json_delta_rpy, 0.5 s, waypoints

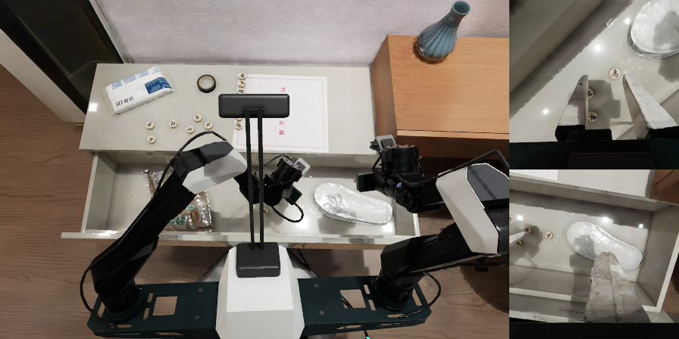R 236 -318 371, 48 4 -88, 9 -100 0, 0. L 256 -114 226, 37 -36 -85, -70 -71 0, 40. Camera -27 -2 1230, 32 0 -95, -4 -100 -1

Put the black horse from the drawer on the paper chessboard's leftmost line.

{"right": {"position": {"x": 0.3, "y": 0.2, "z": 0.2}}, "left": {"position": {"x": -19.8, "y": -27.9, "z": -110.8}, "rotation": {"roll": 1.9, "pitch": 2.1, "yaw": -4.4}, "grip": 0.41}}
